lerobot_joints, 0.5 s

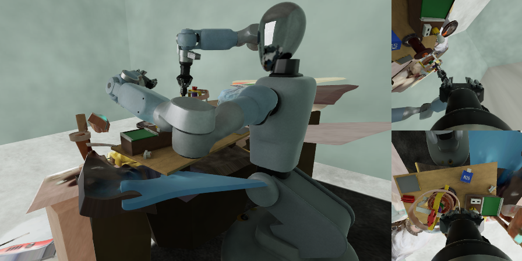R joints -100 -87 88 67 42 34 -82, 517 42 878, 15 -1 -99, 12 99 1, 5. L joints -58 3 74 -100 109 19 -46, 495 270 1000, 56 -83 9, 64 50 58, 51. Camera -327 901 1052, 63 -72 -29, -75 -66 -1
{"right_j1.pos": -100.1, "right_j2.pos": -86.6, "right_j3.pos": 88.0, "right_j4.pos": 66.8, "right_j5.pos": 42.5, "right_j6.pos": 33.8, "right_j7.pos": -81.5, "right_grip.pos": 4, "left_j1.pos": -58.1, "left_j2.pos": 2.9, "left_j3.pos": 73.8, "left_j4.pos": -100.3, "left_j5.pos": 109.3, "left_j6.pos": 18.5, "left_j7.pos": -46.1, "left_grip.pos": 49}

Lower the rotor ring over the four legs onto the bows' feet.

{"right_j1.pos": -100.7, "right_j2.pos": -86.3, "right_j3.pos": 87.5, "right_j4.pos": 68.2, "right_j5.pos": 41.3, "right_j6.pos": 33.1, "right_j7.pos": -79.9, "right_grip.pos": 0, "left_j1.pos": -58.1, "left_j2.pos": 2.9, "left_j3.pos": 73.8, "left_j4.pos": -100.3, "left_j5.pos": 109.3, "left_j6.pos": 18.5, "left_j7.pos": -46.1, "left_grip.pos": 49}
